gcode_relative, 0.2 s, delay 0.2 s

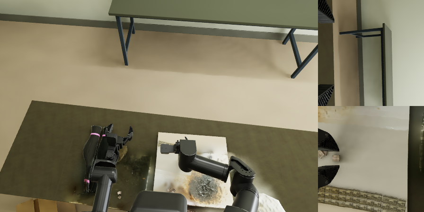R 405 -136 55, 0 0 -100, 100 -6 0, 26. L 594 224 148, 96 -14 -26, -15 -99 -1, 105. Camera 27 4 1374, 50 0 -87, 0 -100 1

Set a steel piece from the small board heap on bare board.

T1 G91 G1 X0.9 Y0.1 Z-2.2 A0.0 B0.0 C0.0 S25.0
